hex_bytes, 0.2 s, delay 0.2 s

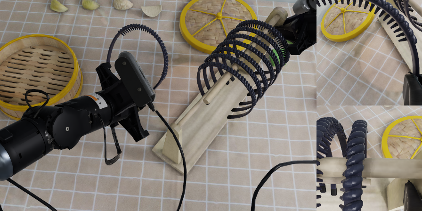R 250 559 512, -61 62 49, 61 -2 79, 11. L -21 563 357, 57 56 61, 49 36 -79, 3. Camera 753, 0 86 50, 100 0 0

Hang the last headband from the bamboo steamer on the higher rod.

800800800800800800EFC8CC8D97C68558F57A0FFF
